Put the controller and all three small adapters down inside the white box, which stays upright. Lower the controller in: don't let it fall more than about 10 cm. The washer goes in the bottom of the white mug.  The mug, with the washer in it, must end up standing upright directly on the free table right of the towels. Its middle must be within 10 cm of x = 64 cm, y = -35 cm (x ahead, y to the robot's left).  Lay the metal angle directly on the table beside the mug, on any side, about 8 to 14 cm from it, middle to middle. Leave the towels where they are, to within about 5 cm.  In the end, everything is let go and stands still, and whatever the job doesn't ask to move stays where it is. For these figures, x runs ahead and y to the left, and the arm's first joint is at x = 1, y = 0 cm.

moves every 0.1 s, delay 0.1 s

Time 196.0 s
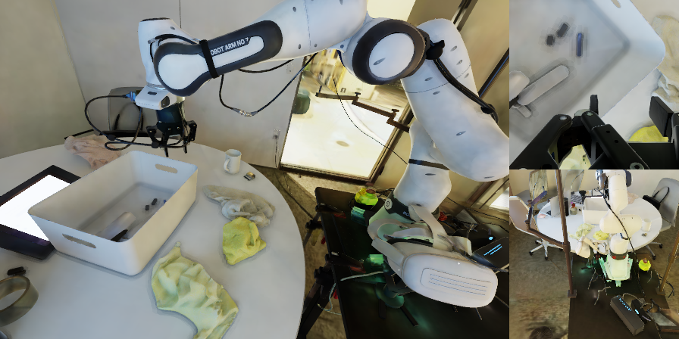C532 R448586397503600509585493552055e562496374

hold
hold
hold
hold
hold
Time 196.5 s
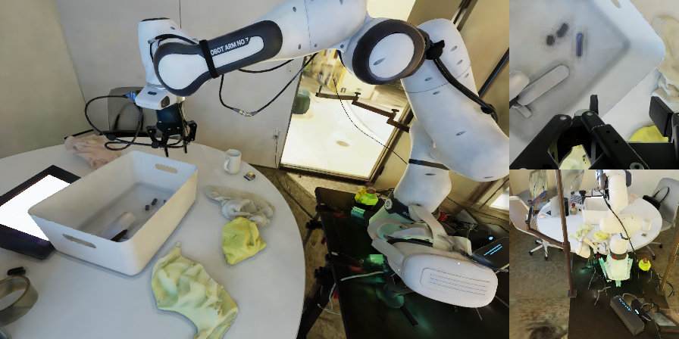C532 R448586397503600509585493552055e562496374

done
